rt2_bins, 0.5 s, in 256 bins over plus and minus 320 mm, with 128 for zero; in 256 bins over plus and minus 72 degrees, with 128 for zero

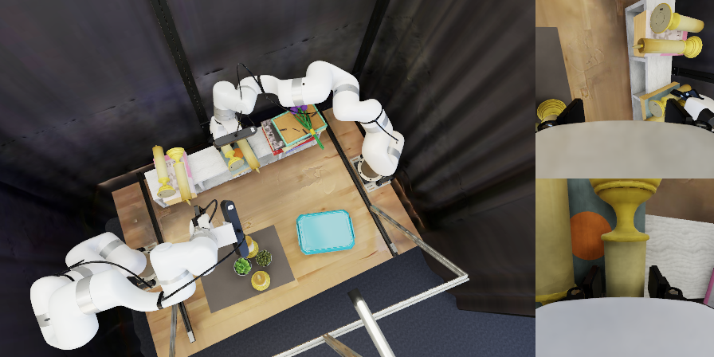R 301 44 196, -25 21 -94, -7 97 24, 53. L -29 214 405, 48 -6 -87, 87 -9 49, 89. Camera -294 112 1481, 29 -13 -95, -41 -91 0

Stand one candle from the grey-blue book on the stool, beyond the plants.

0 128 128 128 128 128 128 223 128 128 128 128 128 128 0
